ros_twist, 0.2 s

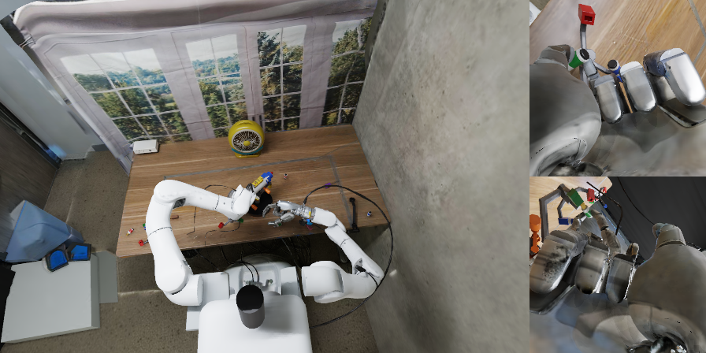R 345 -70 231, -48 85 -24, -85 -52 -12, 29, tips -37 -146 238, -35 -184 238, -11 -149 138, 8 -150 135, 27 -154 126. L 416 98 136, -42 49 -76, 91 22 -36, 13, tips -50 156 230, -49 177 230, -27 152 133, -6 155 129, 17 164 122. Camera -182 -35 1406, 55 -3 -84, -7 -100 -1

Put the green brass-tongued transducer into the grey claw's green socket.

right_twist: {linear: {x: 0.000, y: 0.000, z: 0.000}, angular: {x: 0.00, y: 0.00, z: 0.00}}
right_gripper: {position: 0.032}
right_thumb: {thumb_x: 0.000, thumb_y: 0.000, thumb_z: 0.000}
right_index: {index_x: 0.000, index_y: 0.000, index_z: 0.000}
right_middle: {middle_x: 0.000, middle_y: 0.000, middle_z: 0.000}
right_ring: {ring_x: 0.000, ring_y: 0.000, ring_z: 0.000}
right_little: {little_x: 0.000, little_y: 0.000, little_z: 0.000}
left_twist: {linear: {x: 0.005, y: -0.006, z: 0.002}, angular: {x: 0.00, y: -0.03, z: -0.01}}
left_gripper: {position: 0.000}
left_thumb: {thumb_x: 0.000, thumb_y: 0.000, thumb_z: 0.000}
left_index: {index_x: 0.000, index_y: 0.000, index_z: 0.000}
left_middle: {middle_x: 0.000, middle_y: 0.000, middle_z: 0.000}
left_ring: {ring_x: 0.000, ring_y: 0.000, ring_z: 0.000}
left_little: {little_x: 0.000, little_y: 0.000, little_z: 0.000}
